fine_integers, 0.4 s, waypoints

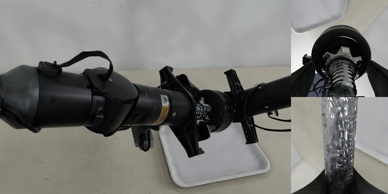R 339 -173 134, 30 68 -67, -83 -16 -54, 21. L 285 -118 203, 46 -70 -54, 87 24 43, 74. Camera 7 -10 487, 75 0 -66, -2 -100 -2
33922,-17299,13430,-19138,12937,1769,2098,28526,-11824,20266,14890,15591,-2603,7383

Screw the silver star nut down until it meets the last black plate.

34361,-17021,14686,-18848,12834,1740,0,28590,-11787,20081,14219,16347,-3170,7448
